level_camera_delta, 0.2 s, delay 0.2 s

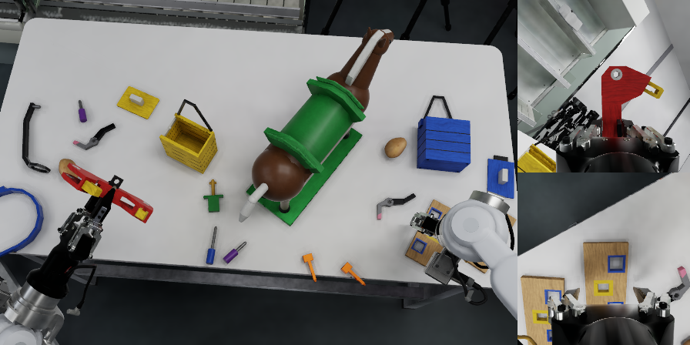R 372 1055 256, 14 97 22, -86 0 51, 79. L -249 806 271, 53 -24 81, 52 -66 -54, 26. Camera 1081, 0 94 35, 100 0 0

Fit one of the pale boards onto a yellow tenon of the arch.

R502513503500500500501 L500500500500500500474
